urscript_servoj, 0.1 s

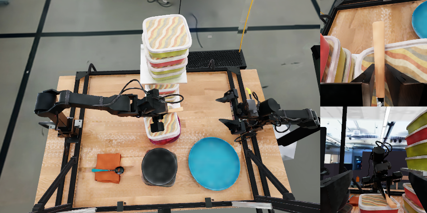R joints -2 1 0 22 -2 0, 3 -235 289, 0 94 35, 100 0 1, 80. L joints 2 102 75 -20 -11 4, 46 -21 182, 21 -68 -70, -98 -10 -19, 14. Camera -256 16 968, 38 -2 -92, -4 -100 0
servoj([-0.0359, 0.0230, 0.0056, 0.3758, -0.0408, 0.0013]) # right
rq_move(0) # right
servoj([0.0318, 1.7730, 1.3164, -0.3404, -0.1891, 0.0780]) # left
rq_move(212) # left

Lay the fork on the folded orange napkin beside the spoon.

servoj([0.0321, 1.7637, 1.3695, -0.3989, -0.1881, 0.0780]) # left
rq_move(255) # left
